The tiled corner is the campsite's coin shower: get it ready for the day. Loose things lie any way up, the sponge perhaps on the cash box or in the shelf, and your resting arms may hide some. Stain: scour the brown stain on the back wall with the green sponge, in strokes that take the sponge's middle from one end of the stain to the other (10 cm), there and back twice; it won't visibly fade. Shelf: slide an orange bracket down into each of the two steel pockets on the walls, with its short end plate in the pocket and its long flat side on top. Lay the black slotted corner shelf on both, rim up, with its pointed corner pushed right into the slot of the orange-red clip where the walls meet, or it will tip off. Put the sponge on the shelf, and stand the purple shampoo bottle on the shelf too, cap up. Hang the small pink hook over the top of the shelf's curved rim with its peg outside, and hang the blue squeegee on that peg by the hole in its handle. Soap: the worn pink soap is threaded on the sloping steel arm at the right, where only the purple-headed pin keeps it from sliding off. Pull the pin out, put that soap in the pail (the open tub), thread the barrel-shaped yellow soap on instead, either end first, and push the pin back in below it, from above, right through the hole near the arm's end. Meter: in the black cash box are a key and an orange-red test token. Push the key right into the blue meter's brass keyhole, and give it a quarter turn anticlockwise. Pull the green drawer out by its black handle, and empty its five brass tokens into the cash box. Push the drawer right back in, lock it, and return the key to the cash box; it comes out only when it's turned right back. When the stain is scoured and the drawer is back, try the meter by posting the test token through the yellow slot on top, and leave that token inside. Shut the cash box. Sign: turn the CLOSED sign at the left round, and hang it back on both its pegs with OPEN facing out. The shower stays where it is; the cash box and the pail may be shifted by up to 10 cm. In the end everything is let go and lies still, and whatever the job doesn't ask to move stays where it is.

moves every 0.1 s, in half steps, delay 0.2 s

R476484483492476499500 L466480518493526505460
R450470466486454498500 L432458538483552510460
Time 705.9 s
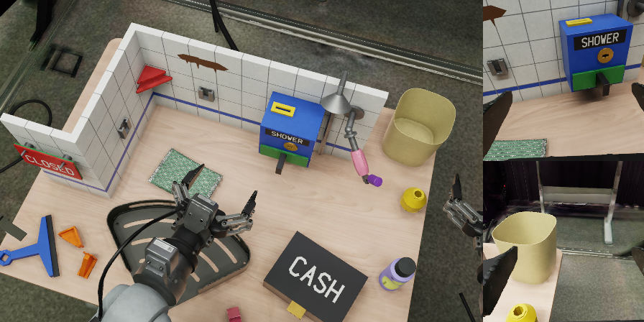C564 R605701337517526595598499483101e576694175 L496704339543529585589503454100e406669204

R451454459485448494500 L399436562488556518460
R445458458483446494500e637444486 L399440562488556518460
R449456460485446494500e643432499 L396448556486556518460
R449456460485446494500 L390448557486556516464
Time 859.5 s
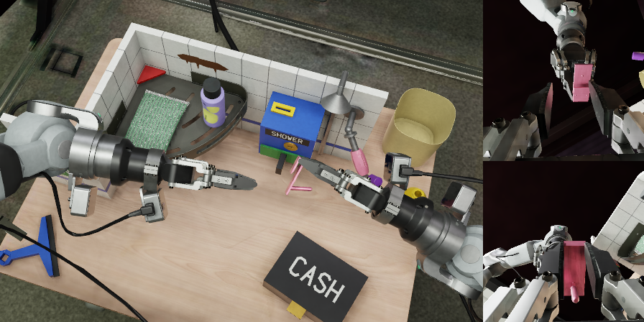C564 R520667328411481541508583555021e630666219 L504665316599509488497589545033e382609267

R418538520528532465490 L454380471483486490500e486422411
R418540520526532465490 L442412483463480496500e493340436
R418540522526532465490e440556517 L427426494447474498500e510290446
R418540522526530465490e426560521 L431476530438468501500e519306488
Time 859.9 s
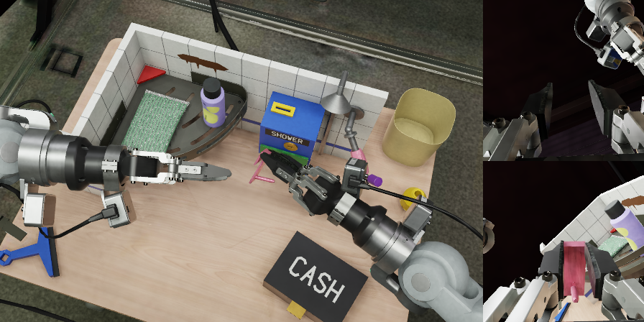C564 R506677335421495561545562564021e624672221 L496645312600501496500594534033e376618243

R420542523526532465490 L439522562432466506500e526332529
R422544525526532465490 L455572584436468507500e522390566
R420548525526532465490 L469608594445472508500e514454585
R420552525526534463490 L486580552471486507500
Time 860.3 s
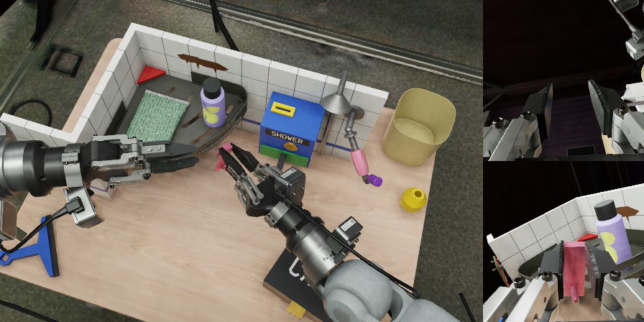C564 R491685342438500579575531559021e609683227 L486641318599500513499600505033e377598239

R420556525524534463490 L495528513492498503500
R451540512512518479490
R484524502499502494490
R506510503
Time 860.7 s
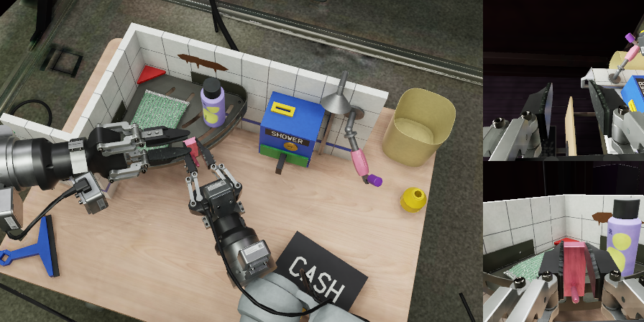C564 R474694347458497591591500542021e588691234 L482653328597507522496599486033e379592248

Re495504493
Re495504493
hold
R496500496
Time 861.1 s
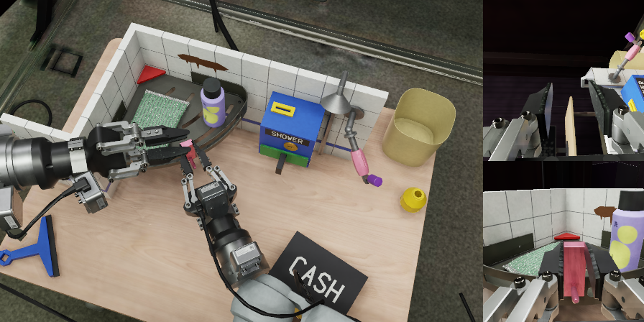C564 R475695348459498591591499541021e586692234 L483653328597507522496599486033e379593248

R496500496
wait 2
R496504500496500498490
R494510503491502495490
R493506505494500497490
R495500507494500499490
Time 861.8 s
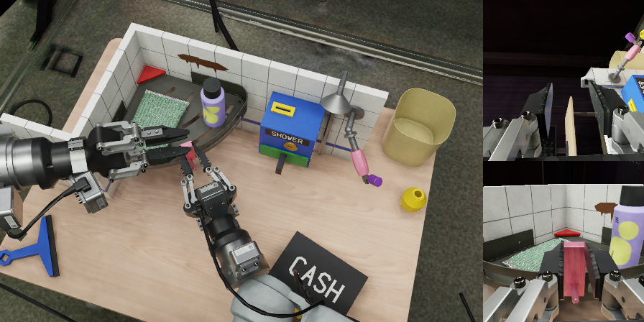C564 R475696348459501591591499541021e586692234 L483653328597507522496599486033e379593248

R499502508
R497494506
R499498506e502492516
R499498508e502492520
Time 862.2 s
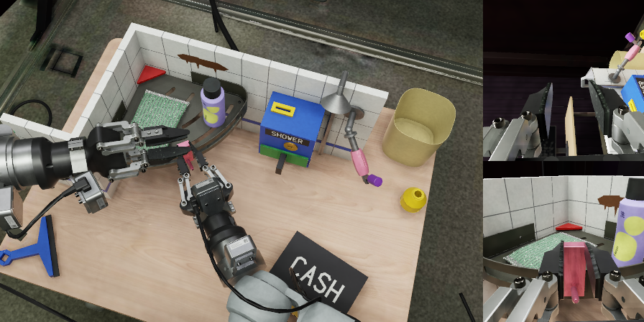C564 R474697349459505591591499541021e585692235 L483653328597507522496599486033e379593248

R499498508
R501500506
R500500500
hold
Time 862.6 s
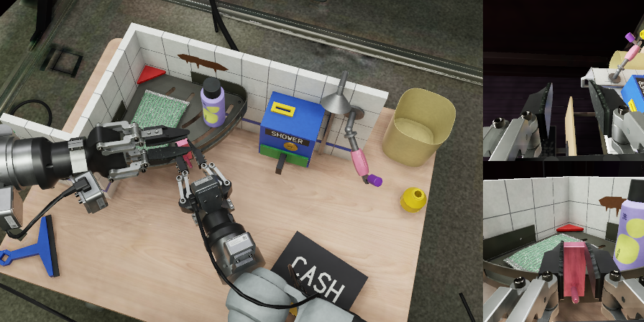C564 R473697350459505591591499541022e585691237 L483653328597507522496599486033e379593248

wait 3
R504502504
R506504503
R506508503
R506510503
R506512501
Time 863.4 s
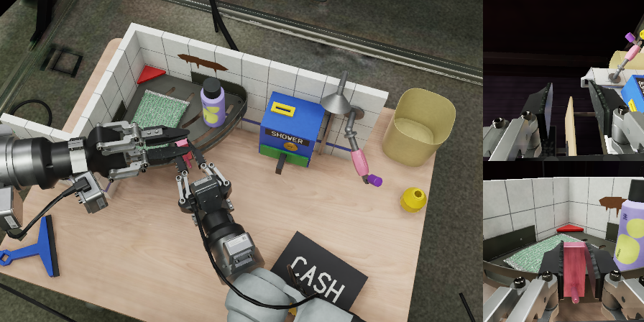C564 R473697350459505591591499541022e585691237 L483653328597507522496599486033e379593248

R506514501
R504516500504502500490
R504516500508502503490e500498504
R504520500509500505490e498498504
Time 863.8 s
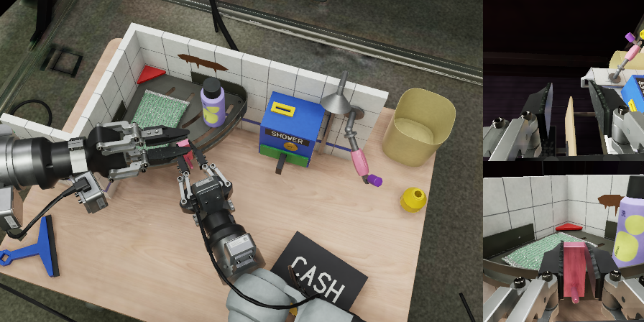C564 R473698350459504591591499541022e585691237 L483653328597507522496599486033e379593248

R504518500510500503490
R502512500506500501490
R500510500
hold
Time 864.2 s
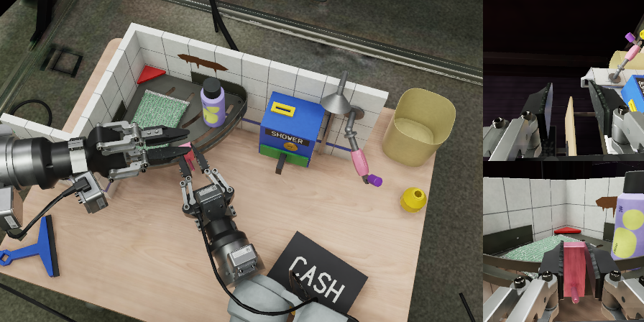C564 R474701349460496591592499540022e585691237 L483653328597507522496599486033e379593248

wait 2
R498500500500500500514
R498500500500500500513
R500500500500500500511
hold
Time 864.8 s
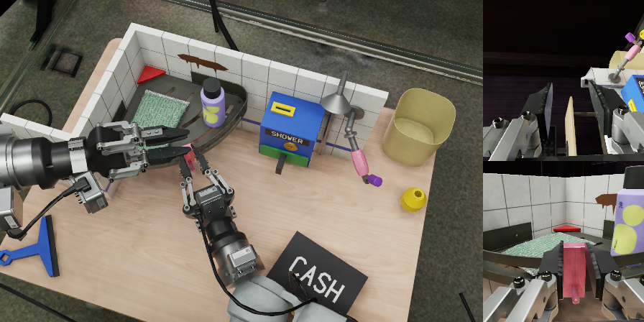C564 R474701350460496591592499540026e584691237 L483653328597507522496599486033e379593248

hold
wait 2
R511502475
R522502451
R550494446487496495510
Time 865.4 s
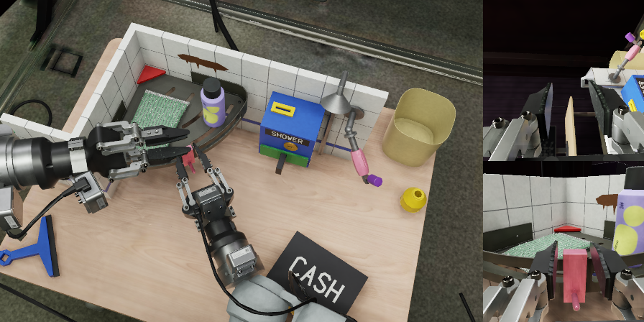C564 R475701348460496591592499540033e588691235 L483653328597507522496599486033e379593248

R573480451477492491510
R592448479470488487507 L540530497491486489500e503510530
R597432503462484484500 L582562496481474478500e501540556
R607424518462484482500e597428507 L608580475473478473500
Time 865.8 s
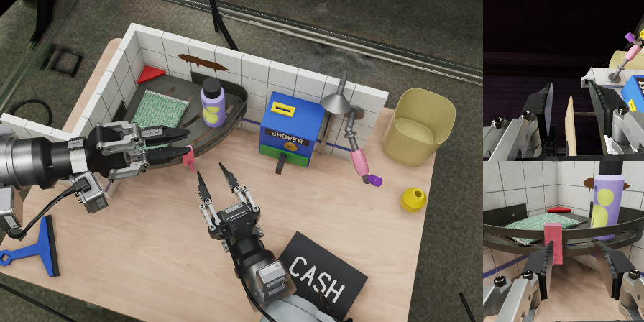C564 R489703339456517588590500544042e603685230 L484655331596504528500599486033e379596251

R609432518462486482500e584424514 L604578480473476475500
R615450517458488483500 L601578482475474475500
R617458521459488481500 L600578480475476473500
R624468524459488481500 L601578482475474473500
